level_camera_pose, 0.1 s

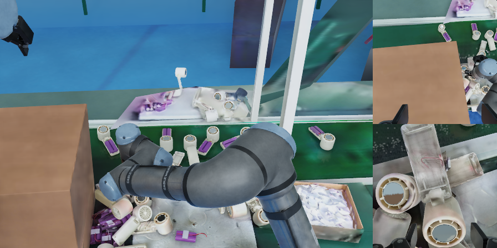R -160 1042 967, 6 99 10, 98 -4 -20, 68. L -390 387 773, 0 89 46, 100 0 0, 88. Camera 1120, 0 60 80, 100 0 0
R460760492506599510598496480068 L403597443500589546600500500088

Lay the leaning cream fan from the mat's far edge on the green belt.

R461765492506599510598496480065
